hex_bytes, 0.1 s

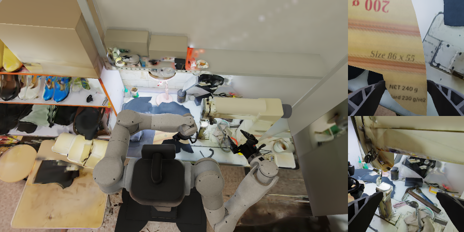R 354 1006 427, -39 27 88, 91 -1 41, 82. L 82 1197 480, -4 99 10, 92 0 38, 59. Camera 1296, 2 88 47, 100 -2 0

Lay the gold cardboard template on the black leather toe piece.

8008008008008008000007848368767F87FD8055DA
